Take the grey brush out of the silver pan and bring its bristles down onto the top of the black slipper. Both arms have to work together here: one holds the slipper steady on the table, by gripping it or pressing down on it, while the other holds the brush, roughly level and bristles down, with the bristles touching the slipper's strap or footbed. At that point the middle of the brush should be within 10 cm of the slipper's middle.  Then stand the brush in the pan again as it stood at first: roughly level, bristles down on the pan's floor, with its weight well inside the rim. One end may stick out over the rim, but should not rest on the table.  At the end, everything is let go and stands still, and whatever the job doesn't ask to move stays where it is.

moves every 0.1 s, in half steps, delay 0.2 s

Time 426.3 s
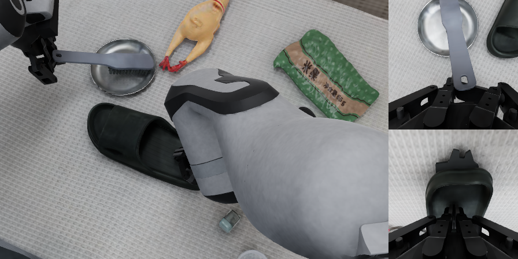C565 R494714337448582523460501408001e533576251 L435701382525597507508505400000e426563291

R500514496 L499504498499500498500
R500514496 L497508499500500496500
R500514496 L494516500503500490500
R500514496 L491522499503500486500
R500514496 L487532501504500483500
R500514496 L486540503504502481500
R500514496 L489546504504502481500
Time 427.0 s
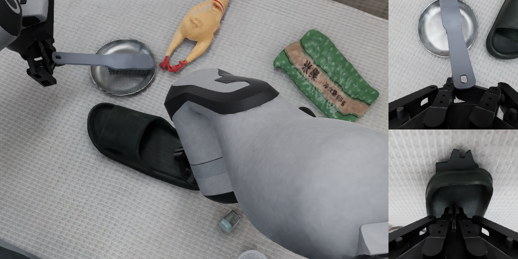C565 R494714337448582523460501408001e533576251 L435702381530595508509506401000e425563292

R500514496 L491548505505502479500
R500514496 L495548508505502479500
R500514496 L498546511504504477500
R500514496 L499542513503504480500
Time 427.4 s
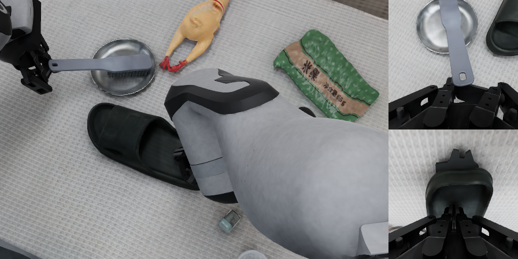C565 R494714337448582523460501408001e533576251 L432706380538592511511508401000e421565294

R500514496 L499538515503504480500
R500514496 L502536516504502481500
R500514496 L504534516504502481500
R500514496 L503532514502502484500
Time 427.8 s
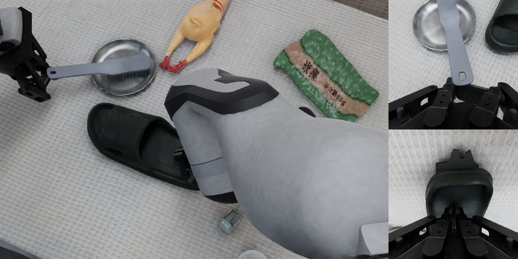C565 R494714337448582523460501408001e533576251 L431711379546588513511509401000e417568297

R500514496 L503528514502502484500
R500514496 L501524515501502487500
R500514496 L502522516502502489500
R500514496 L501518515501502491500
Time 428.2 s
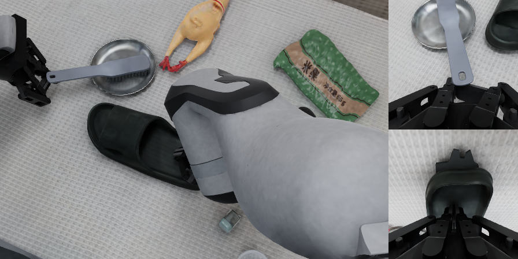C565 R494714337448582523460501408001e533576251 L431714378552584514511510401000e415570300

R500514496 L501516515502502493500
R500514496 L499514513500502494500
R500514496 L497512514
R500514496 L494512513
